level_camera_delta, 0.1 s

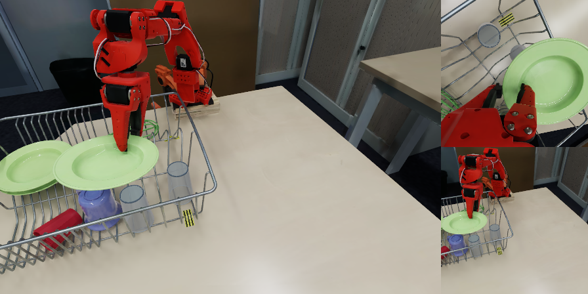R -131 241 290, -4 97 -24, -23 -24 -94, 22. Camera 382, 1 66 75, 100 -1 0

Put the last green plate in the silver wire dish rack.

R466511509502510500478
